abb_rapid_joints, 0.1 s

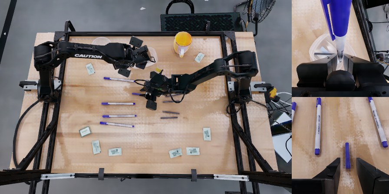R joints 0 112 50 21 5 4, 18 11 33, 9 76 -64, 99 -12 0, 20. L joints 13 114 86 -44 -35 44, 186 55 106, 61 -12 -78, 69 -39 60, 8. Camera -309 -17 972, 31 1 -95, 1 -100 -1
T_ROB_R: MoveAbsJ [0.4,111.6,50.3,21.2,4.7,4.4], vmax, fine, tool0;
T_ROB_R: g_MoveTo 19.9;
T_ROB_L: MoveAbsJ [12.9,114.5,86.0,-44.0,-35.0,43.9], vmax, fine, tool0;
T_ROB_L: g_MoveTo 8.1;

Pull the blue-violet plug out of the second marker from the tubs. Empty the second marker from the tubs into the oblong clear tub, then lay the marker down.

T_ROB_R: g_MoveTo 20.8;
T_ROB_L: MoveAbsJ [10.0,118.7,93.4,-53.0,-43.1,52.9], vmax, fine, tool0;
T_ROB_L: g_MoveTo 0.0;
